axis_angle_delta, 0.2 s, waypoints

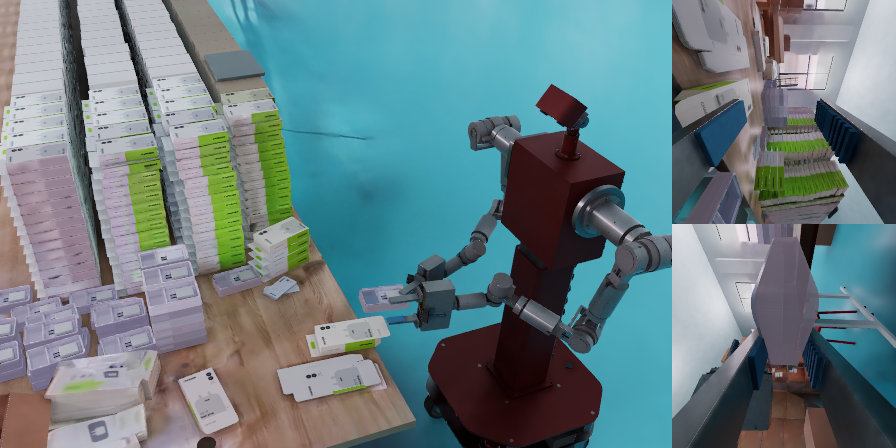R 417 -75 16, 92 39 4, 4 0 -100, 27. L 525 72 116, 99 -14 4, -4 1 100, 63. Base. Head 0 54. Camera 1154 1298 1339, -29 -77 -56, -94 35 0

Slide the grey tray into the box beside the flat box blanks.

right position: -0.3 0.4 -0.4; rotation: -0.29 -0.96 -0.01 0.9; gripper: 2.2
left gripper: 6.4
base: 0.0 0.0 0.0
